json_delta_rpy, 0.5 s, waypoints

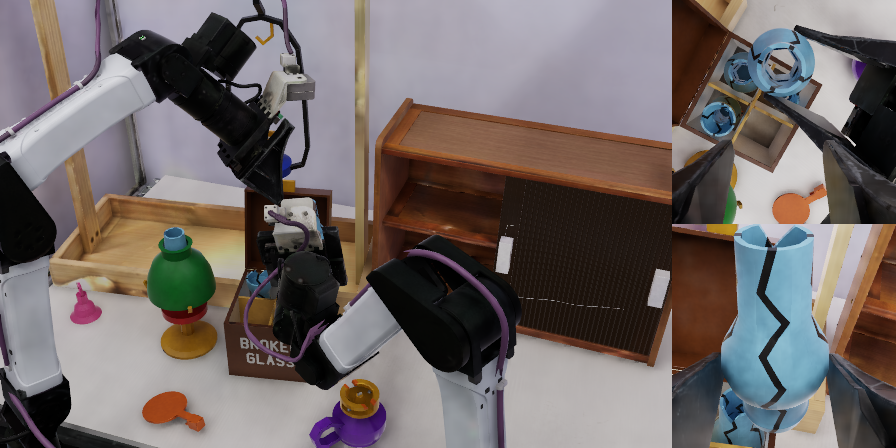R 328 23 226, 95 26 15, 24 -96 13, 59. L 315 73 327, 37 -57 -74, -77 -63 9, 50. Camera -545 -301 884, 79 26 -55, 31 -95 0

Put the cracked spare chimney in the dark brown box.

{"right": {"position": {"x": -0.5, "y": 0.3, "z": 0.1}, "rotation": {"roll": 0.1, "pitch": -0.3, "yaw": -0.4}, "grip": 0.52}, "left": {"position": {"x": -4.4, "y": -12.0, "z": -3.2}, "rotation": {"roll": 1.4, "pitch": 1.7, "yaw": -1.5}, "grip": 0.57}}
